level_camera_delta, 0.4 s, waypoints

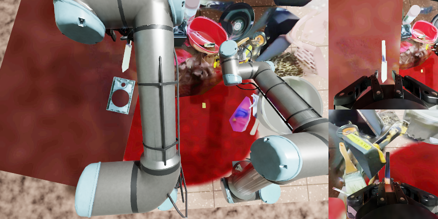R 414 872 316, 40 91 3, 7 0 -100, 21. L -153 505 298, -1 100 -1, 99 1 -16, 50. Camera 896, 1 100 6, 100 -1 0

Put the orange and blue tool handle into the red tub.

R489461481501500500479 L500500500
